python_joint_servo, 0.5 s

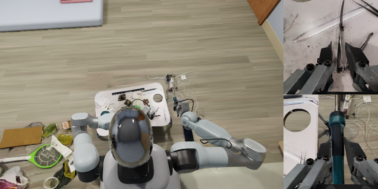R joints -68 11 4 124 85 -15 37, 442 -322 108, 70 3 -71, 5 -100 0, 19. L joints 6 -68 65 -100 -84 30 -42, 411 -148 16, 40 -45 -79, -75 -66 0, 19. Camera -80 -25 1319, 45 -3 -89, -8 -100 -1
right.servo_j([-1.180, 0.199, 0.069, 2.168, 1.491, -0.263, 0.646])
right.gripper.move(0.019)
left.servo_j([0.098, -1.187, 1.143, -1.744, -1.468, 0.522, -0.730])
left.gripper.move(0.019)

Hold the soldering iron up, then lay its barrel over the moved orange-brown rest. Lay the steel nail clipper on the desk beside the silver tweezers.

right.servo_j([-1.179, 0.200, 0.069, 2.168, 1.491, -0.264, 0.646])
right.gripper.move(0.000)
left.servo_j([0.072, -1.173, 1.116, -1.792, -1.515, 0.557, -0.764])
left.gripper.move(0.024)
